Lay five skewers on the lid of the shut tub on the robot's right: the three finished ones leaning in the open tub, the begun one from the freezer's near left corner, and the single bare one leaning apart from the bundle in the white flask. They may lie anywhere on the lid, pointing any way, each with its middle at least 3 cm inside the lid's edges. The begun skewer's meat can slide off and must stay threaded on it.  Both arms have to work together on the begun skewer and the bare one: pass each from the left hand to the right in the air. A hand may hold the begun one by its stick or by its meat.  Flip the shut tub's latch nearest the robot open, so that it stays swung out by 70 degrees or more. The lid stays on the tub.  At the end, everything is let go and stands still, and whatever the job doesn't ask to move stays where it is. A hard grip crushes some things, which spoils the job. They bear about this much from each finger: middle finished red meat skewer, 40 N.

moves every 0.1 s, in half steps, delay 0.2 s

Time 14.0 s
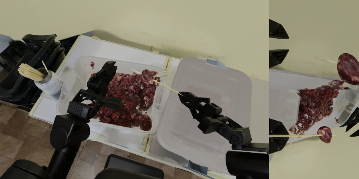C565 R552647313448540575539433563004e594639180 L474637347534515593513597480024e421652212

R590506409479506507497 L465520500513464460500
R591504413479506505497 L466518502515464459500
R589502414479506507497e485480446 L455516502515462459500e546506502
R591502413479506507497e483484453 L455516502515462458500e520508524
R593504415479508507497 L456508504518462461500
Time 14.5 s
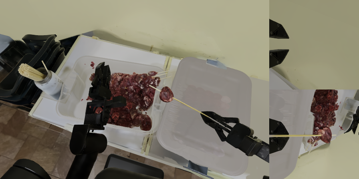C565 R572647290446551568545449574004e596630163 L462639348499492600551586507024e434653204

R591506415479508507497 L452508505518462461500
R590518418481508506497 L443508503517462459500e510510545
R591530423481506506497 L438508500518464461500e505510548
R572552448487506505497 L433506501518464463500
R555568473494504501497 L426506501518462463500
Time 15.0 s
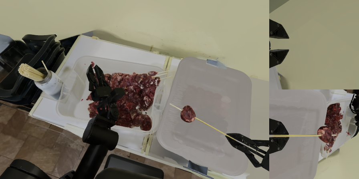C565 R593650268445559559550466580004e593626154 L447643348459485590571558541024e439655212

R530562487 L432506497515466468500e504506544
R519548494 L440504500514472472500e499504539
R508534500 L457500500510482481500
R504528501 L471500500507488488500
R502514501 L485502499503494493500e489500513
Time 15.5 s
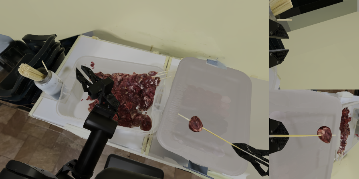C565 R603663262445561557551471581004e593626154 L431645347432490572567529568024e441656222

R502506501 L494502499e484500512
L498494500
hold
hold
hold
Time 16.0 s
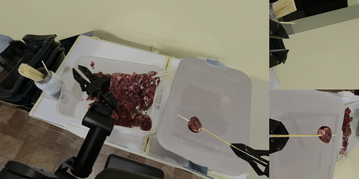C565 R603666262445561557552471581004e592627154 L428645347429492570566525571024e439657224

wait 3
R500500500500500500540 L492502500
R500498500500500500540 L482504500500498500500
R503482497500500500540 L467506501500496500500e460498513
R506464492500500500523 L459506501500496500500e446496517
R508436492501500498511 L456498504501496504500
R508414492 L455502502
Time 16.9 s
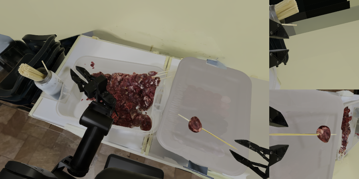C565 R604664262445560558552471580044e592627154 L424646347427493568565525572024e435656225

R481420523510498483500 L453506501500496502500e458494506
R453436556520498473500 L451510501e453492509
R425460577523498468500 L451504503499496504500
R414480590525498465500 L452506499
R402486593527496465500 L453508501498496500500
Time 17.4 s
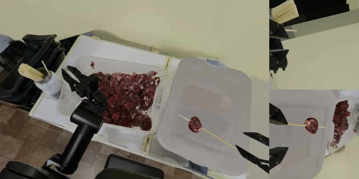C565 R600647269454561564548456576051e593625153 L413647348425492566563525574024e426655227

R402486593527494465500 L451508499500494500500
R400488593525494465500 L453508501e472494504
R400488593523494466500 L453510501498496500500e470492503
R396494592517492467500 L453504501
R394500592513492466500 L459504499500496502500
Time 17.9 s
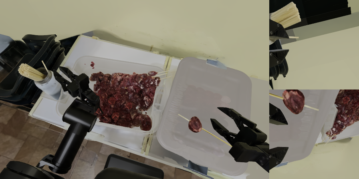C565 R580644294475556579528426562051e596627161 L402649348423492564560526576024e421654226

R397506594504490464500 L469506499
R395510594498490466500 L478506501
R398516602492492465500e453556687 L488504501
R394522601484492467500 L494502499
R406528598476494467500
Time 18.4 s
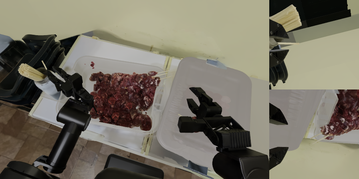C565 R561646315490558581503419558051e604631189 L395649348422491562558526577024e418653226

R411532595470496466500
R427528583473496471500
R438524570476496475500
R464520547481500482500
R473510533489500488500
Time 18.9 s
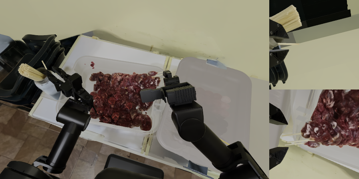C565 R537657339508577563477440576051e583635234 L394650348422491562558526577024e417653226

R491506514494500493500
R497502505e500488510
hold
R506500501
R506502499
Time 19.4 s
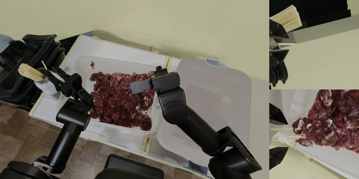C565 R532659345513581558472447580051e575630244 L394650348422491562558526577024e417653226

R504502499
hold
hold
R502502500500502500467 L492500508498498500500
R502502500500500500467 L481498517
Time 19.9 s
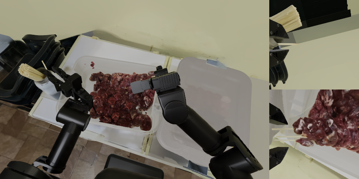C565 R532659345514581558472447580051e575630245 L394650348422491562558526577024e417653226

R502512508500500500475 L471492525
R506522515500500500491 L464490531
R505534521e504488509 L462490531
R504538526e503488512 L464490531501500498500
R512532526 L472490523
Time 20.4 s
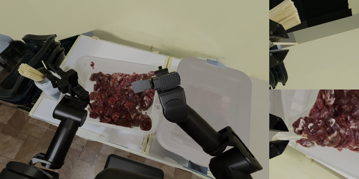C565 R533663347513581557473447580019e575630245 L388650353422492562558528577024e416652230

R509528521 L479490515
R498514511 L490494509
R495504503 L497496505
R496500499
R496500499
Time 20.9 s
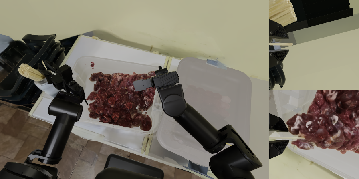C565 R535669351514581558473447580019e575629246 L382649357421493562558527577024e414652233

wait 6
R500500500500500500482 L500500500500500500475
R500500500500500502482 L500500500500500502475
R500500500500500502489 L500500500500500502484
hold
R504484501500500510500 L501488504
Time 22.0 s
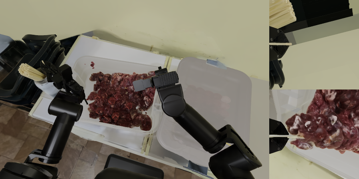C565 R535669351513581558473447580003e575629246 L382648357421492561558527577004e414652233

R508468500500500518500e530486497 L501476506
R521440503500502529498e543484490 L503454512
R528418506502504536498 L504442516
R553398498504514544498 L502432518
R573396485501520547498 L502434518
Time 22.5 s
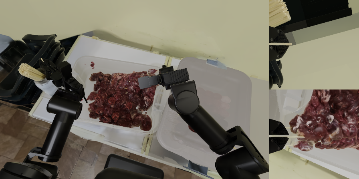C565 R536663350500584555481446582003e581627244 L383644359422493562558528577004e414651235

R603420466500526535498 L502432518
R620446452499528521498 L502434518
R625480436494526510498 L502432518
R626490434494526501498 L502434516
R626496434494526499498 L502432516
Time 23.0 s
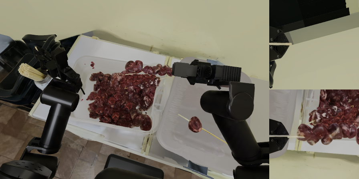C565 R557645341485582555513446583003e593627233 L384629363422493562558528577004e413650243

R624496434494526499498 L502432518
R626496432494526499498 L500432518
R626496432494526499498e555464428 L500432516e514488544
R628502433494526499498e552460424 L502432516e517488545
R631506435495526497498 L502434516
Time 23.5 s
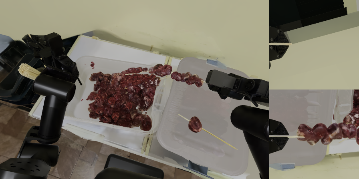C565 R588645324497586551532453582003e606624216 L385614368422492562558528577004e414647253

R609536446496520499498 L502434516
R591562458498514499498 L504432518
R559568472496508499498 L504434518
R537562483 L504436516
R517544494 L503452512
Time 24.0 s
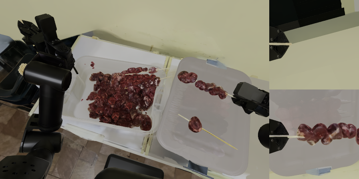C565 R613652311505588548544455578003e613620200 L385601371421493561557528577004e416643262

R510532498 L502466510
R502514501 L501486506
R502504501 L500496502
hold
hold
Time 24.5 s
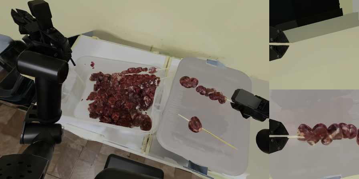C565 R617662309506588546545456578003e612622197 L386590374421492561558526577004e417639270

R502498501502500500540 L514498497503504493497
R502498501502500500540 L527494494505510486497
R501480498500500500532 L550484484513518476497
R499464496500500500514 L567482478517524469497
R501432496 L590492473520530462497
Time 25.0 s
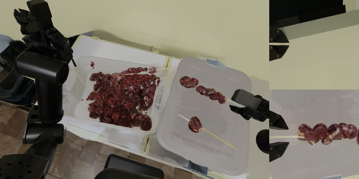C565 R617662309506589546546457578033e612621196 L390590373425495566563521574004e420640269

R499414494504500501500 L606500469521532458497
R478404501512494507500 L616514467523534458497
R454408505516488515500 L617524467523534458497
R421426512522482526500 L617540467517532459497
R396444522530476534500 L622544468517532459497e528536407
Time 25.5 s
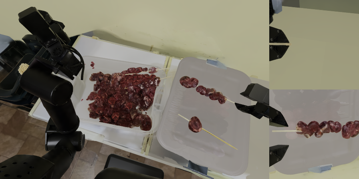C565 R613645308500587550546456577041e613619197 L416588367446502584583482553004e436647262

R387460524534474539500 L624546467518532461497e506532400
R386468522532476542500 L619550466514532464497
R386478522532476542500 L626550467514534464497
R386484522532476540500 L621548466516532461497e485512407
R388496522530476540500 L624554469514534464497e477506419
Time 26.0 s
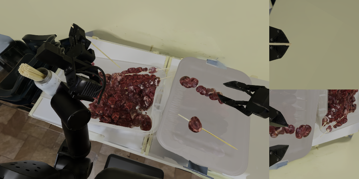C565 R585632314461564566544450575041e604631196 L447595359475499597581445521004e444655240

R386502522530476542500 L626554469515534466497
R393510527525480535500 L622552470514532464497
R401516531519482528500 L622552470514532464497e495498462
R416512536513488520500 L607544473514528470497e494498481
R429512539507492513500 L591538477511524477497
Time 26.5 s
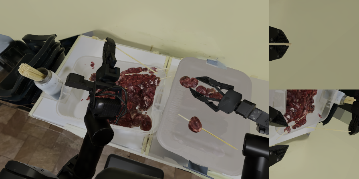C565 R556631320431527567546445570041e586646199 L478603351502485599557419487004e443656222

R438508541506496507500 L562526484506516482497
R443510544 L539520491503510487497e489502515
R454506533 L518508496501504494497e474502529
R469502524e509492521 L510500498
R487502513e516492509 L502496500
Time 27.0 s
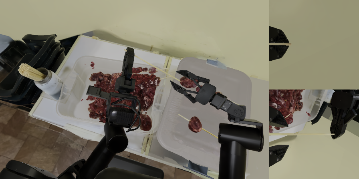C565 R539634330426518565547445569041e578649207 L495610346514476596538412473004e442656220

R499504502 Le488500511
Le488500511
hold
hold
hold
